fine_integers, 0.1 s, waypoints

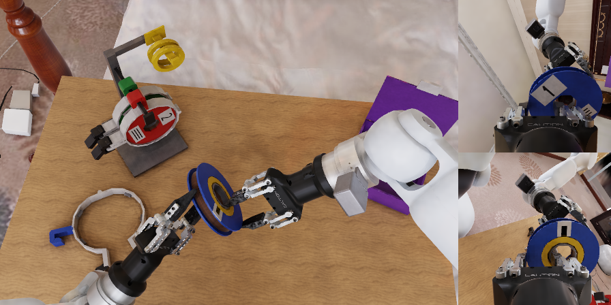R 416 -4 363, -24 75 -62, 45 65 61, 43. L 418 51 418, 68 -54 49, 26 -44 -86, 43. Camera 154 -41 1076, 47 8 -88, 16 -99 0
41619,-360,36261,-4640,-24613,-10731,4287,41799,5090,41777,-6903,11523,-21404,4291

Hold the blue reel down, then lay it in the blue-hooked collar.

41546,-368,36251,-4674,-24638,-10729,5676,41804,5071,41757,-6921,11624,-21460,0
